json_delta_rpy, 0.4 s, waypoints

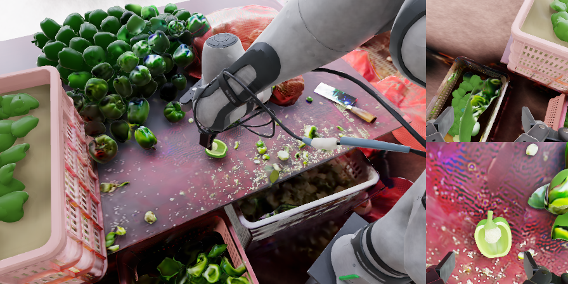R 504 -366 438, -1 2 -100, 22 -97 -3, 89. L 347 447 754, 48 1 -88, -1 -100 -2, 89. Camera 155 -11 1138, 41 -40 -82, -69 -73 1

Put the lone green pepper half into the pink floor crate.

{"right": {"position": {"x": 2.4, "y": -0.2, "z": -68.0}, "rotation": {"roll": -1.4, "pitch": -0.5, "yaw": 1.1}}}
